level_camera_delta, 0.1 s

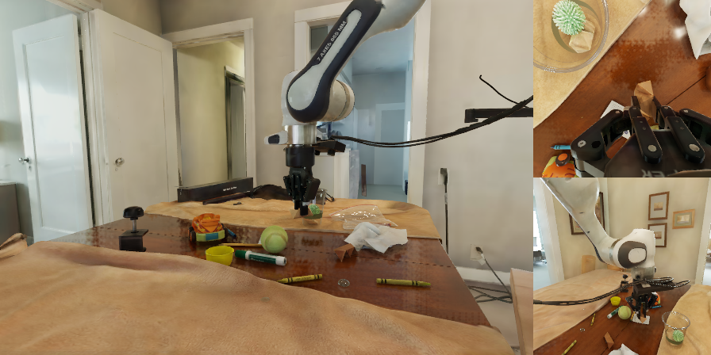R 88 168 764, 2 100 1, 47 0 -88, 21. Camera 250, 0 11 99, 100 2 0

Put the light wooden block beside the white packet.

R490519516498472503479
